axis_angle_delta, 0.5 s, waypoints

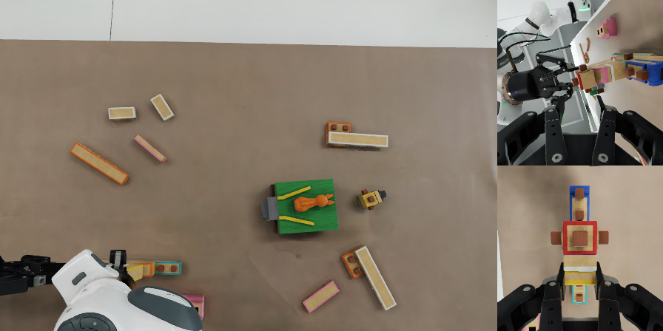R 316 257 155, 2 27 -96, 100 -3 1, 32. L 331 372 182, -2 -98 -18, 23 17 -96, 48. Camera 452 1 864, 15 -2 -99, 0 -100 2

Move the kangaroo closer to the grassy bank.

right position: 4.1 -5.1 4.4; rotation: -0.04 0.01 -1.00 16.3; gripper: 0.0
left position: 0.5 0.6 4.8; rotation: 0.54 -0.80 -0.24 27.7; gripper: 4.8
